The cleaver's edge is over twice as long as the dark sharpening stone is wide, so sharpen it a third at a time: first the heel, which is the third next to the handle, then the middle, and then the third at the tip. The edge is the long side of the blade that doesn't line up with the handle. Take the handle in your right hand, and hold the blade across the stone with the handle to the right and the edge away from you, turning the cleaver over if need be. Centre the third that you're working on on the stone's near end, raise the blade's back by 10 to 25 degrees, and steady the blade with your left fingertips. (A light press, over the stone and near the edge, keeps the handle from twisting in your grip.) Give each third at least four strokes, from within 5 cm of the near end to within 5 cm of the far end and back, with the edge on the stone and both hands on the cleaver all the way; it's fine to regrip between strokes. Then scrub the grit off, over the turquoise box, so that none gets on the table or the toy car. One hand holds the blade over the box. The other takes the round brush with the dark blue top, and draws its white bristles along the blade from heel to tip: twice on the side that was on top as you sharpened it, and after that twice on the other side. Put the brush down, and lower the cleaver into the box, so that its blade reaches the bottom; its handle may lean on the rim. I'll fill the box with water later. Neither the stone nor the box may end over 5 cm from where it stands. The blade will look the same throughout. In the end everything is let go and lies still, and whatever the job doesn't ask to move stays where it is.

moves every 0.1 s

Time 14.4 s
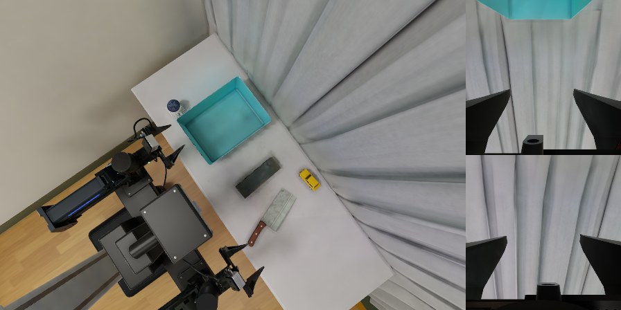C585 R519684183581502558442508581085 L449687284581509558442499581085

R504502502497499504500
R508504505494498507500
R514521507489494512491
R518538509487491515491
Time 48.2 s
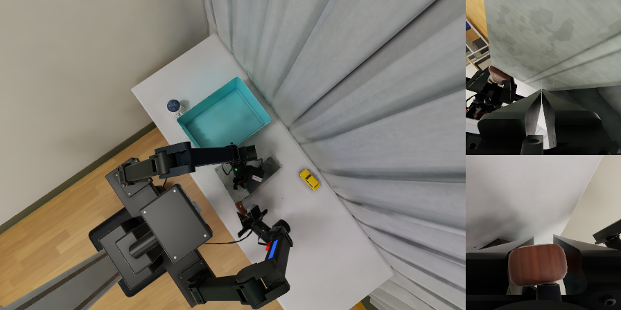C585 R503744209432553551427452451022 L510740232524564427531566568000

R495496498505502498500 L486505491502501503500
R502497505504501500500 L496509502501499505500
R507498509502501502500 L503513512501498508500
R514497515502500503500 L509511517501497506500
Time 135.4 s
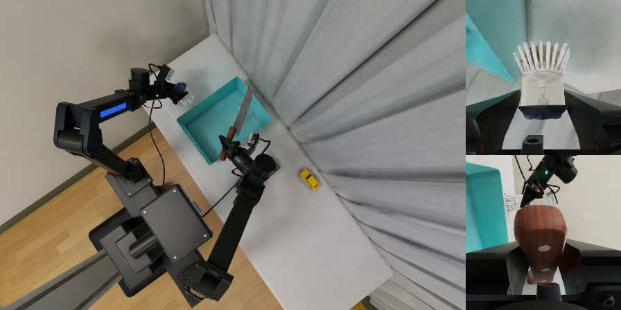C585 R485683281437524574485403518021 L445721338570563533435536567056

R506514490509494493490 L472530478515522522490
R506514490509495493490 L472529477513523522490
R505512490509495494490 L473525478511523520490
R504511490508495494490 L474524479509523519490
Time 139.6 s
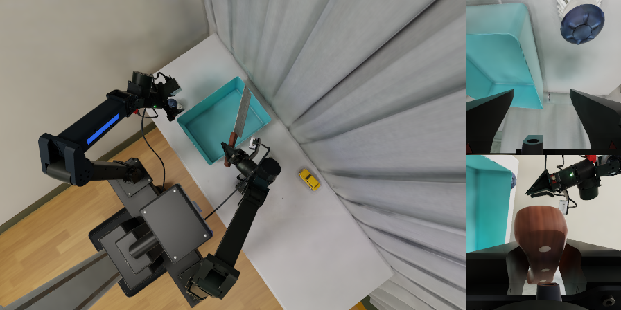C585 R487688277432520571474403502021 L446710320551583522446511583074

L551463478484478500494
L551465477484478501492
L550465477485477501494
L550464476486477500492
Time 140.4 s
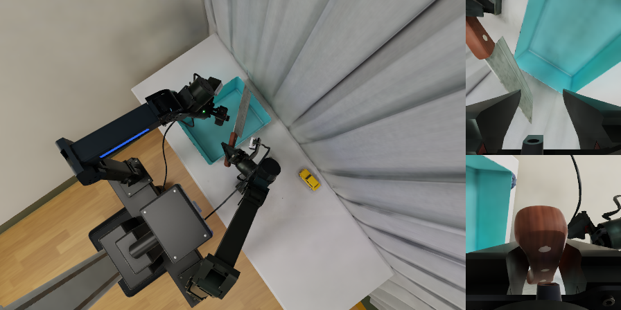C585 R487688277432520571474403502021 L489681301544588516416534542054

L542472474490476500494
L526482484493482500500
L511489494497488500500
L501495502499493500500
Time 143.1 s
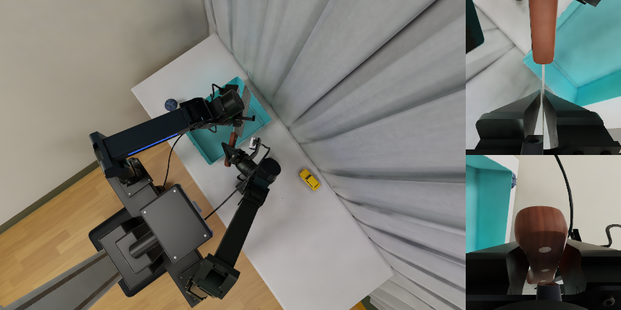C585 R487688277432520571474404502021 L504687299541589519409537521002

L502500498
R499500500500500501532 L502500498
R499500500500500501532 L502500499
R500502501498501501522
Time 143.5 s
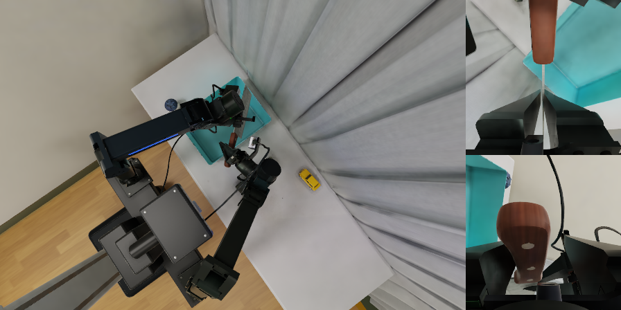C585 R486685277431517570473404497050 L504688299541589518410537521002

R502509501495503502505 L501498500
R502510501495503502500 L501497501
R501508501497502501500 L500497502
R501506501 L500497502
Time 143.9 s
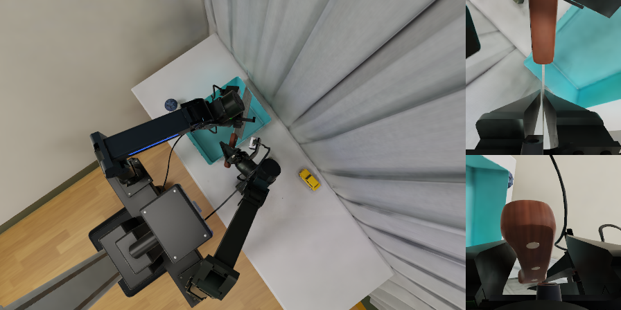C585 R487687277432519571474403500052 L504688298541590517410537522002

R508499493498501500500 L500497502
R516493485 L501497501
R528489471499501500500 L499499501500499500498
R534487461 L497501500500500502498
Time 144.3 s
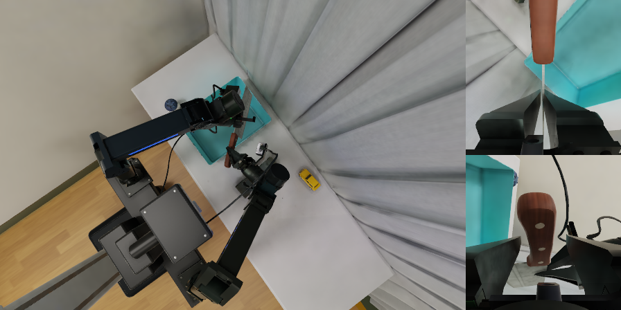C585 R494685270433521572474403504052 L504687298541589517410537522002

R528488456501505492500 L490511501501502507498
R520489454501509485500 L484520502501504511498
R513487457503513476506 L479525504503507514498
R513487457503517472506 L476526505504509516498
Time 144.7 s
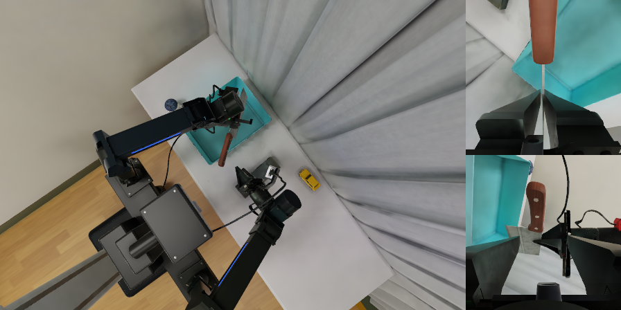C585 R502681253449532580457410508056 L500693299531593517408526528002

R514488458503519470507 L475524505504510517498
R515486458503520470500 L476524504504510516498
R514488457502520471506 L475524504504510517498
R513488457502520472500 L475523504504510517498
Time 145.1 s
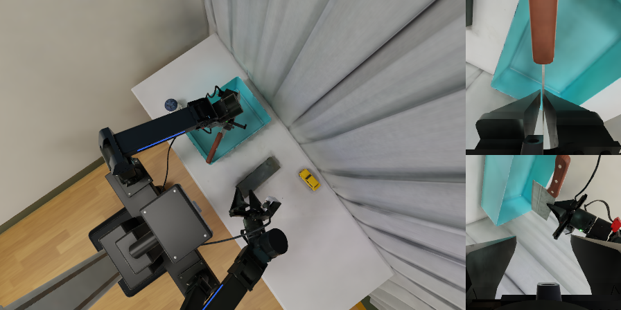C585 R507677237484542589431431520064 L492701300517597518409508540002

R513488456503521472506 L475522505504510517498
R513488456503521472500 L474522505504510517498
R513487456503521472505 L473522505504510518498
R512486456503521471500 L473522505504510518498
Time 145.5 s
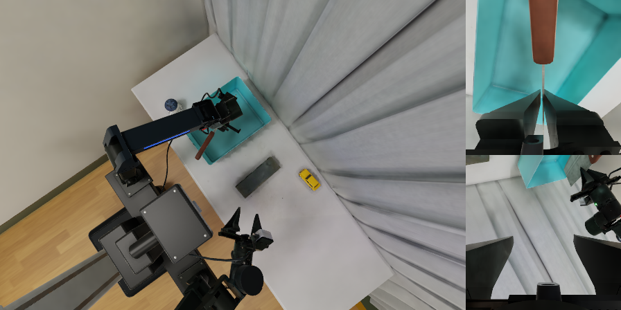C585 R511673220522537590418457538070 L485708302502598522415490552002

R512487455503521472506 L475521506505510517498
R511486455503521472500 L477520507505510517498
R510487455503521472506 L478519507505510516498
R509487454502522472500 L477519507505510517498
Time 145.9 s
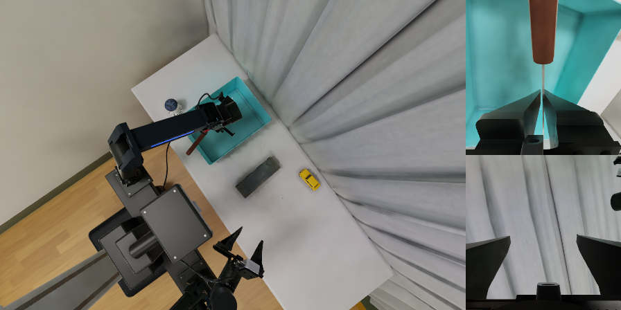C585 R515669203555520581420483558078 L479715304489596527425474561002

R508486454502522473506 L476519507505510517498
R507486454503522473500 L475519507506510518498
R505488460502520476505 L476514506505509517498
R504490465502518479500 L477509505504508516498
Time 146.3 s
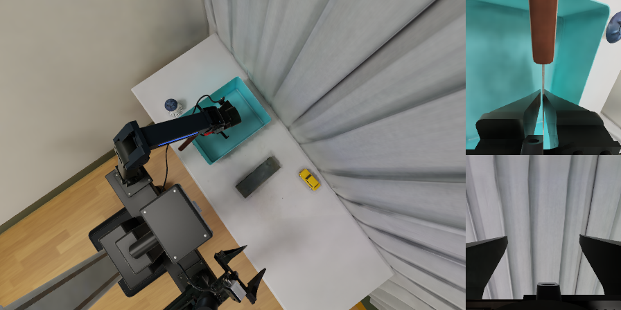C585 R517665187577497564436504577084 L473721306478592533437460567002

R503492478501511488500 L483503504503505511498
R502495490500505495500 L487500503503503508498
R500497497 L490499501502501506498
R499497498 L490500501502501505498
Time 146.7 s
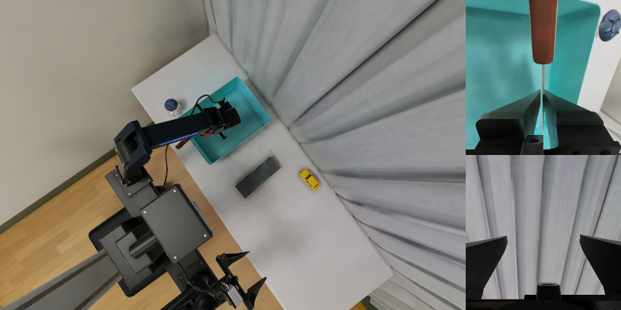C585 R518664184580492559441508581084 L471722306475590535441457569002

R499497498 L491500500502500505498
R499497498 L491499500502500505498
R500498498 L491498501502500505498
L492499501501500504498
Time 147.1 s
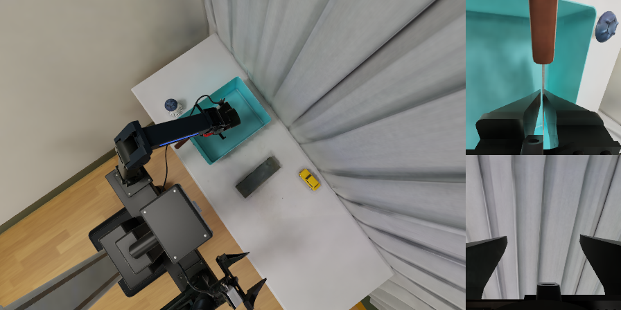C585 R518664183581491558442508581084 L470722306473589536443455569002

L495500500
L497501500
L498500500
hold
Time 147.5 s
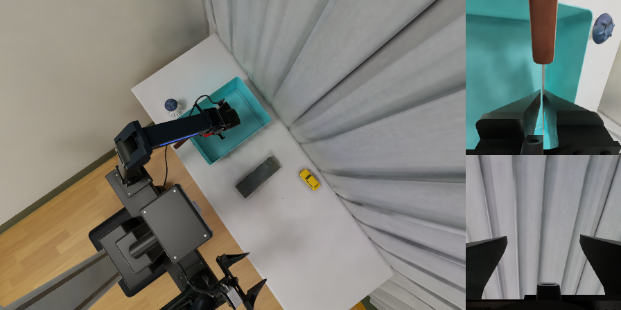C585 R518664183581491558442508581084 L469722306472589537444454568002

hold
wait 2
L499509500
L499517500
L501522500499500500498
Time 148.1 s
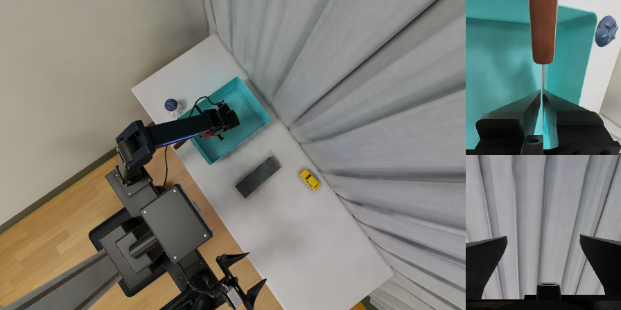C585 R518664183581491558442508581084 L468726306470588536444453569002

L502522501
L504517501
L504512501
L504507499
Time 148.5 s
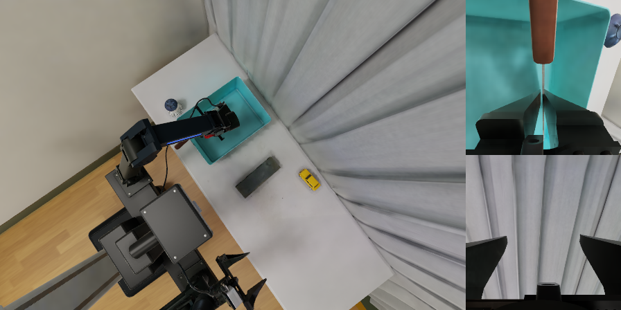C585 R518664183581491558442508581084 L468730307470588538445452568002

L504505498
L503505497498500498514
L503506497498500498510
L503505497498500498507
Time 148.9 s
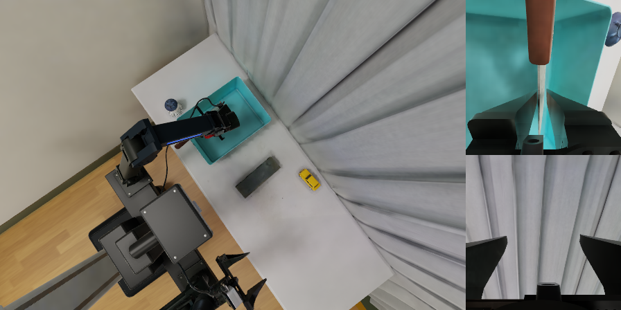C585 R518664183581491558442508581084 L468730307470587538444452568011

L503505497
L503505497
L502504497
L501502497498500499514
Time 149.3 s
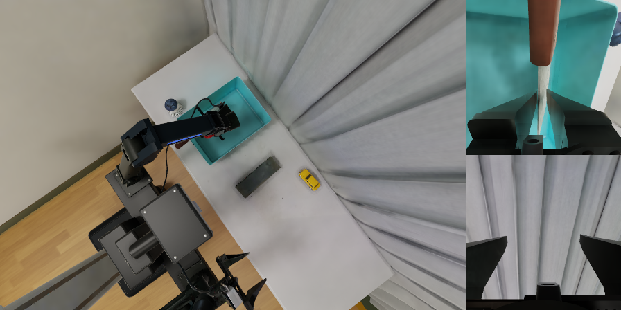C585 R518664183581491558442508581084 L469731307471588537444453568014

L501501498499500500514
L501501499499500500509
hold
hold
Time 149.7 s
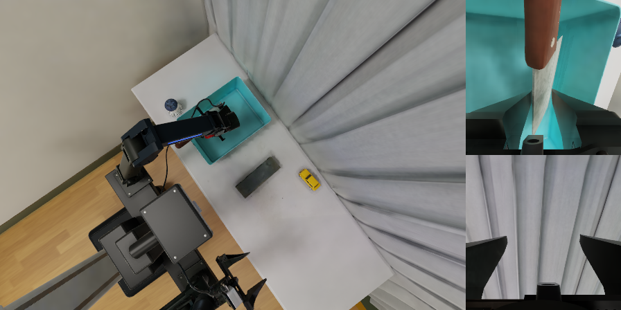C585 R518664183581491558442508581084 L469731306471589536444454568025

hold
hold
L500499500500500500514
L500499500500500500514
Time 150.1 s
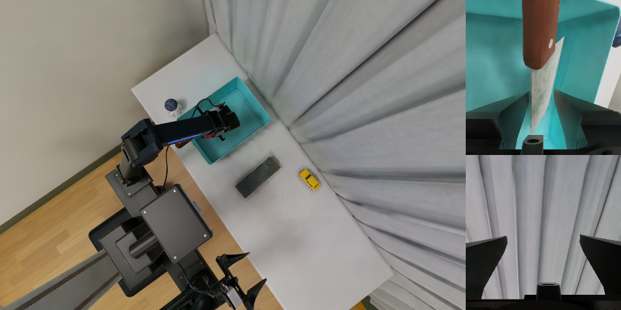C585 R518664183581491558442508581084 L469731306471589536444454569035

L500500500500500500508
hold
hold
hold
L502492498
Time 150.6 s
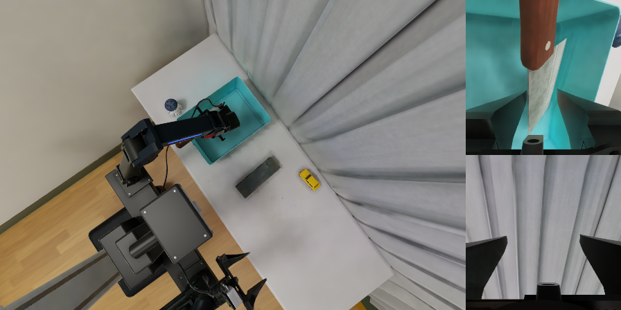C585 R518664183581491558442508581084 L469731306471589536444454569039

L504485496
L505478491
L504475488
L503469487502501497500
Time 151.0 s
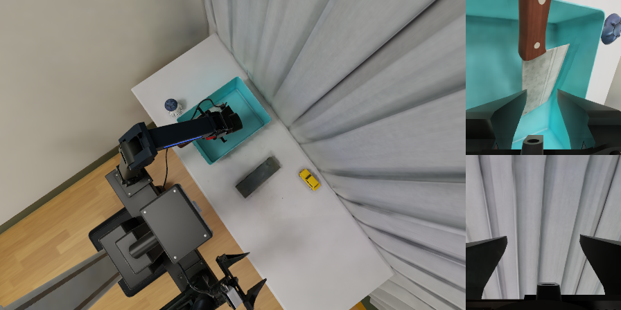C585 R518664183581491558442508581084 L471723303472589536444454569039

L503465487503501493500
L498462489506504483508
L492464491509506475508
L491463493511508470510
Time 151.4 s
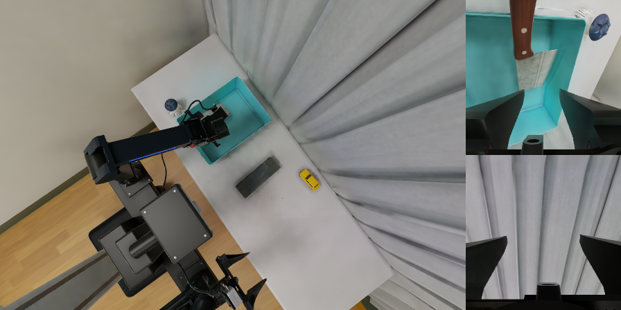C585 R518664183581491558442508581084 L468708299494589546438461568047

L493465495511508469507
L491465493511509469510
L491465493512509469507
L492464492513510469509
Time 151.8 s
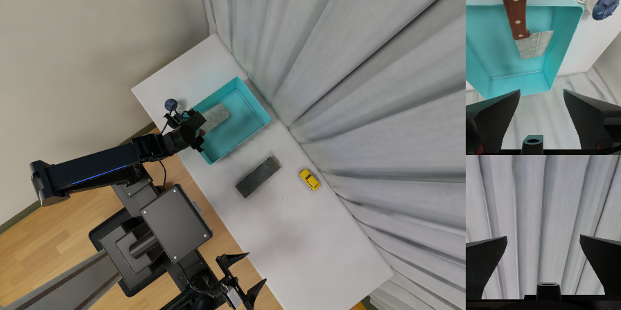C585 R518664183581491558442508581084 L462695295531576557433475570059

L491464492513510469506
L490463490513510469509
L490464489513510469507
L490464488514510469510
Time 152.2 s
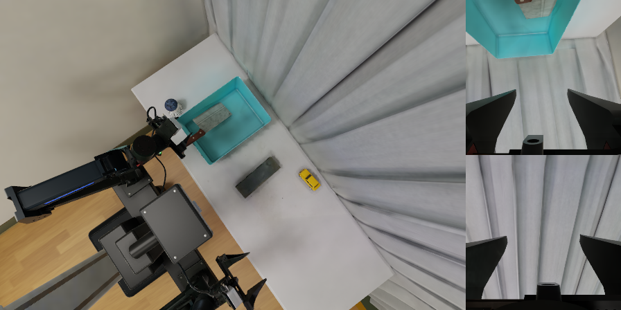C585 R518664183581491558442508581084 L456683291561548563434488574070

L490463487515510469507
L489463485515509470510
L488464483515509471507
L491471485512508477507
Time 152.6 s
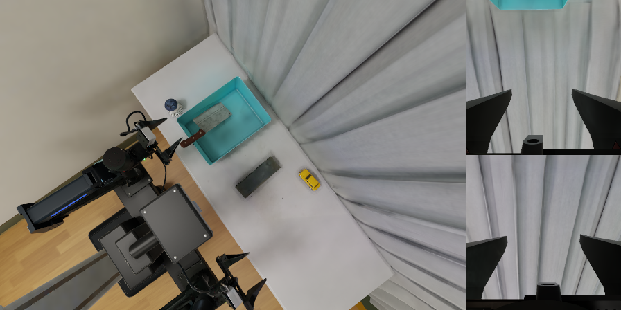C585 R518664183581491558442508581084 L450672286577512562438497578081

L494478488510507483500
L498487492506505490500
L500492495503503495500
L501495497501502497500
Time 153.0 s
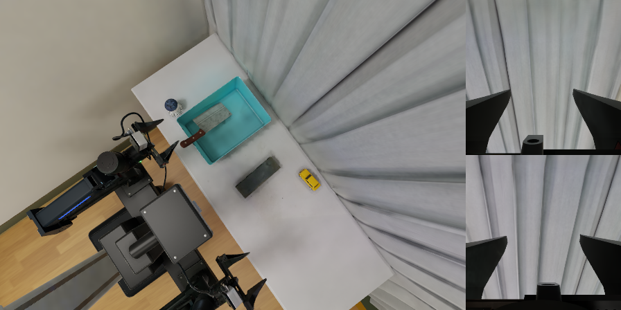C585 R518664183581491558442508581084 L449668284580501559441498580083

L501495498501501497500
L501495498501501497500
L500495498502501497500
L500496498
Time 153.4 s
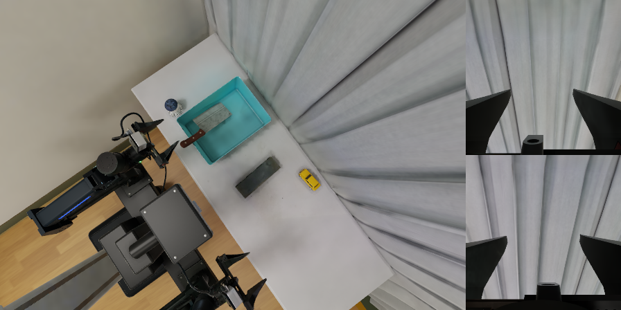C585 R518664183581491558442508581084 L449668284581498559441499581083

L500498499
hold
hold
hold
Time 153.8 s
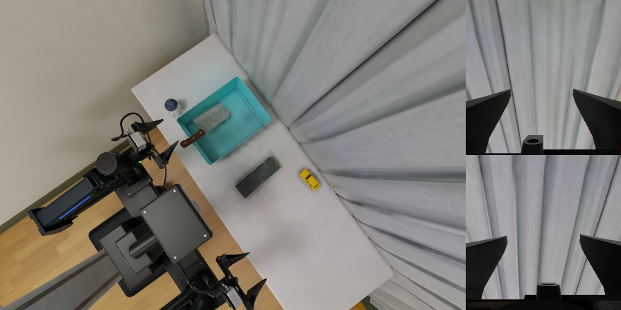C585 R518664183581491558442508581084 L449667284581497559441499581083

hold
hold
hold
hold
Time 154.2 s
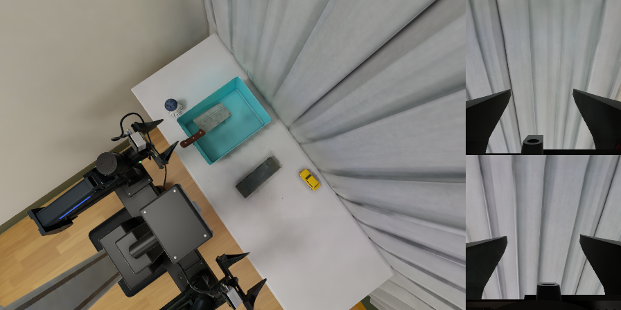C585 R518664183581491558442508581084 L449667284581497559441499581083

hold
hold
hold
hold
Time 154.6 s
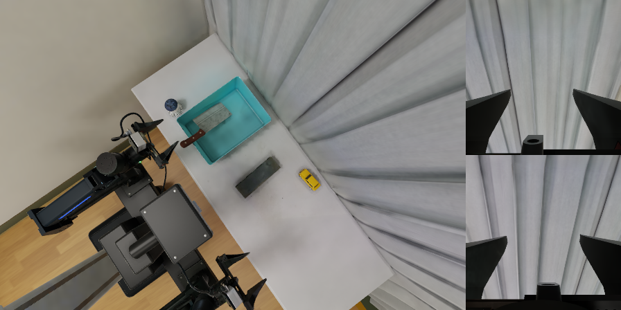C585 R518664183581491558442508581084 L449667284581497559441499581083

hold
hold
hold
hold
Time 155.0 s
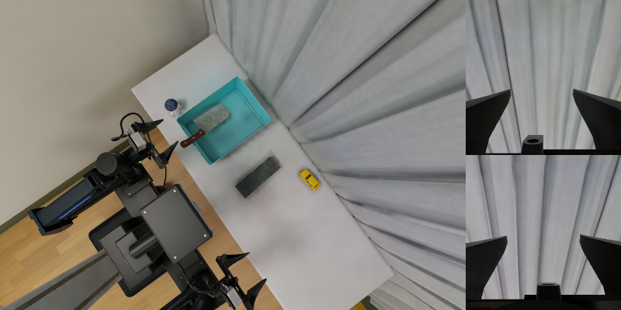C585 R518664183581491558442508581084 L449667284581497559441499581083

done
